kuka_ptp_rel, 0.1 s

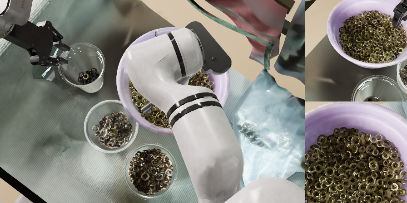R joints 71 101 -141 -56 -109 -73 251, 382 -100 126, 8 -2 -100, -31 -95 0, 31. L joints -29 -75 123 106 111 60 -169, 331 141 195, 24 -40 -88, -87 -50 0, 25. Camera 227 -156 800, 20 14 -97, 57 -82 1

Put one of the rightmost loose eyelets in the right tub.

R: PTP_REL {A1 -0.18, A2 1.51, A3 0.08, A4 4.81, A5 0.36, A6 1.81, A7 -3.60}
R: GRIP(32.1)
L: GRIP(25.7)
